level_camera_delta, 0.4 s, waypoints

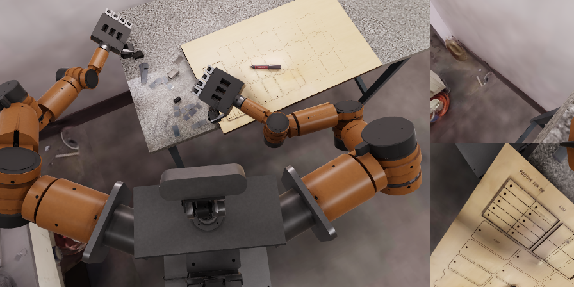R -37 1157 548, 2 99 13, 35 11 -93, 48, tips -96 -75 148, -102 -123 151, -78 -140 150, -37 -90 44, -19 -109 35. L -440 1248 882, -31 94 12, -28 -21 94, 43, tips -93 79 144, -99 119 149, -74 136 149, -37 90 42, -19 109 34. Camera 1264, -1 95 31, 100 1 0

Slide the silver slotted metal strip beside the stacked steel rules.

R500500500500500500499m500500500r500500500l500500500 L499500504499500500499t500501499i500500500m500500499r500500500l500500500
